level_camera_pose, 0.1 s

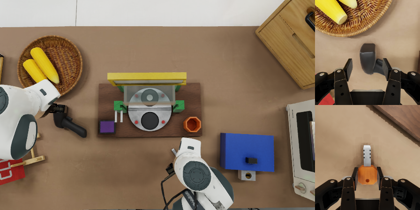R 83 859 -112, -2 100 -2, 82 3 57, 36. L -404 758 89, -13 99 8, 99 14 -9, 60. Camera 870, -1 99 13, 100 1 0
R521715222498600498582503557036 L399690272487599508599514491060

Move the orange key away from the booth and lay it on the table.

R518717224498600501583502556000 L399690272487599508599514491061
